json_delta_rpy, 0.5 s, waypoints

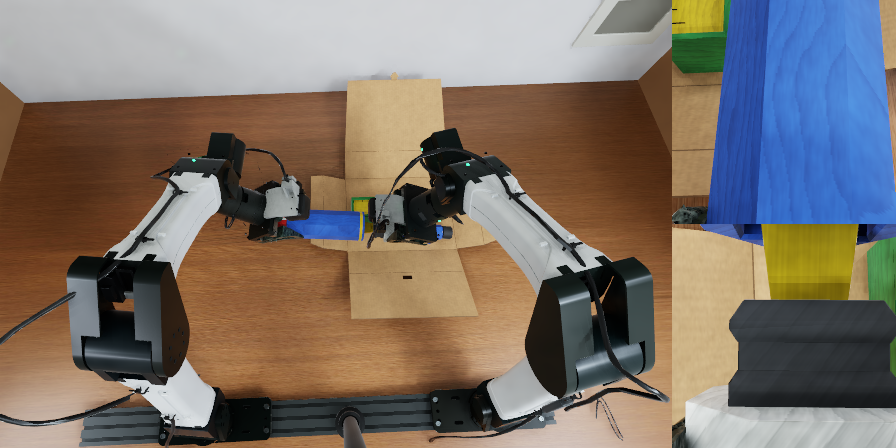R 335 -97 100, 4 48 -88, 100 -5 2, 53. L 348 88 107, -3 -70 -71, -100 6 -2, 53. Camera 68 20 797, 37 -1 -93, -4 -100 -1

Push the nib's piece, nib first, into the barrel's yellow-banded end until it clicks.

{"right": {"position": {"x": -1.6, "y": 6.5, "z": 3.8}, "rotation": {"roll": 1.5, "pitch": 0.7, "yaw": -0.6}, "grip": 0.12}, "left": {"position": {"x": -3.1, "y": 1.3, "z": -6.8}, "rotation": {"roll": 0.0, "pitch": 1.2, "yaw": 0.1}, "grip": 0.13}}
